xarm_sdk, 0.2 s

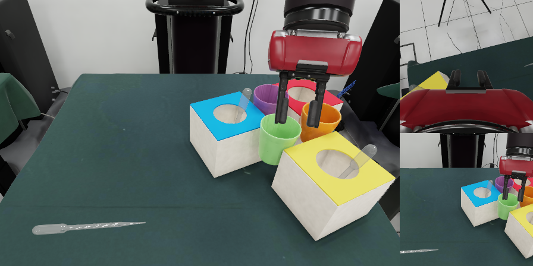R 800 114 246, 57 -11 -81, -25 -97 -4, 27. Camera 1070 -35 458, -75 5 -66, 4 100 2
arm.set_servo_cartesian([800.0, 114.0, 246.3, -177.1, -35.5, -16.2])
arm.set_gripper_position(555)

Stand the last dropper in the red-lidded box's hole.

arm.set_servo_cartesian([804.0, 48.1, 221.2, -177.2, -29.2, -26.7])
arm.set_gripper_position(569)
